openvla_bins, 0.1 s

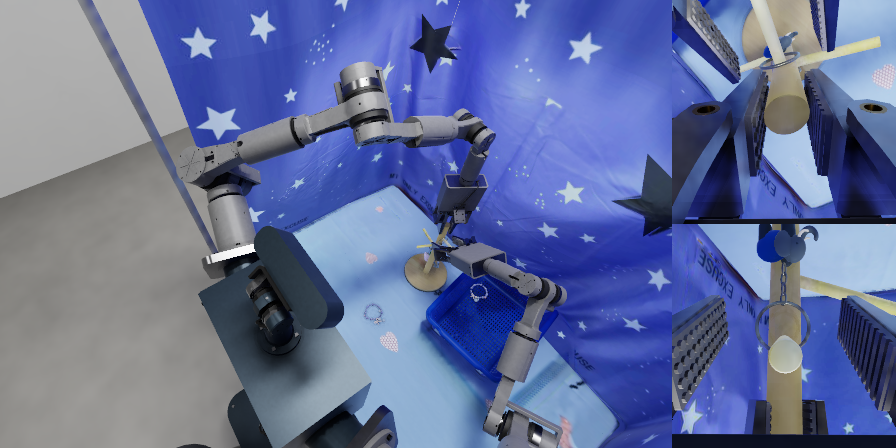R 313 56 1064, -26 -22 94, -94 27 -20, 57. L 306 11 1034, -1 57 82, -100 2 -2, 19. Camera 1117, 0 -58 -82

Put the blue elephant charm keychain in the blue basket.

128 128 129 127 128 128 184 128 128 128 128 128 128 41
